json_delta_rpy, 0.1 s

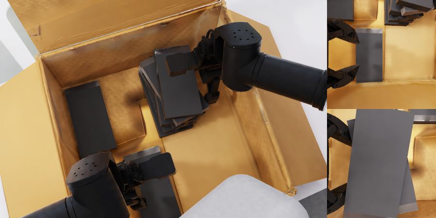R 494 -215 21, 2 14 -99, 99 -11 0, 92. L 286 55 78, -3 -21 -98, -99 11 0, 60. Camera 148 47 1132, 28 -12 -95, -40 -92 0

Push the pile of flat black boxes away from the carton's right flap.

{"right": {"position": {"x": 1.9, "y": 10.3, "z": 0.7}, "rotation": {"roll": 1.9, "pitch": -0.2, "yaw": -0.2}}}
